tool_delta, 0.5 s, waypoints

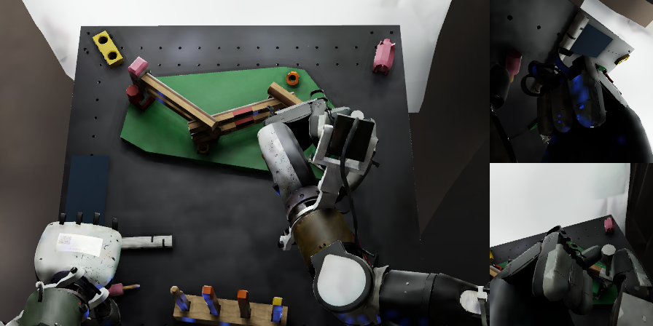R 114 712 341, 59 64 49, 74 -18 -65, 13, tips 41 90 64, 42 51 69, 23 74 2, 36 73 -13, 47 71 -29. L -204 827 161, 35 94 -1, -19 8 98, 22, tips 35 -96 76, 32 -46 78, 25 -73 17, 41 -70 5, 56 -67 -8. Camera 854, -3 93 37, 100 3 0

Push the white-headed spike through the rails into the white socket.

R492497507500499501487t500500500i500500500l500500500 L500500500500500500506t500500500i500500500
